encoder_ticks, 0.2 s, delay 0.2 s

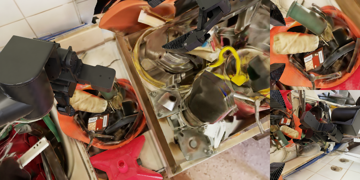R joints -63 -55 47 -105 -43 37 66, 468 -89 319, -1 82 -57, 100 3 2, 105. L joints -79 40 -95 -107 -7 43 -76, 449 127 87, 1 0 -100, -90 44 -1, 81. Camera 156 22 792, 36 -8 -93, -22 -97 0
1331,1424,2588,849,1559,2468,2796,105,1149,2498,972,830,1965,2532,1183,81

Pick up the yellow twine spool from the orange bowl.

1331,1424,2588,849,1559,2468,2797,105,1171,2486,959,857,1954,2518,1206,81
